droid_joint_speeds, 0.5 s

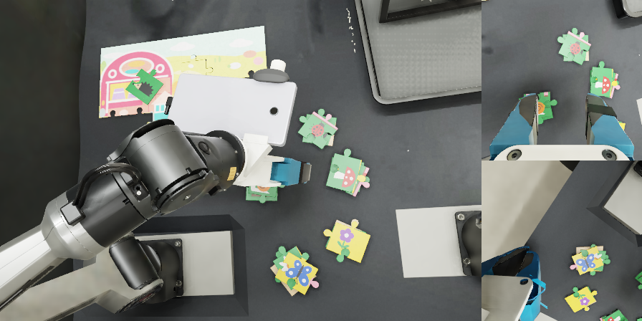R joints 130 84 -53 -10 54 148, -137 -13 41, 3 23 -97, 85 51 15, 0. L joints -58 69 -53 0 63 93, 129 31 80, 19 -27 -94, -30 -93 21, 60. Camera 1 0 703, 23 14 -96, -9 -98 -16

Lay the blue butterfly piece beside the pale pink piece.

[-0.01, 0.01, -0.01, 0.01, 0.00, -0.03, 1.00, -0.93, -0.08, 0.16, 0.00, 0.02, -0.38, 0.54]
